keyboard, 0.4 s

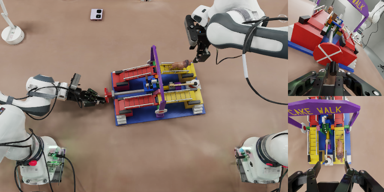R 216 762 485, -18 98 -6, -14 4 99, 66. L -228 983 344, 93 35 -13, 9 -55 -83, 17. Camera 1027, -1 94 35, 100 1 0

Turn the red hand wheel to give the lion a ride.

R> x1 L> a3 w19 x17
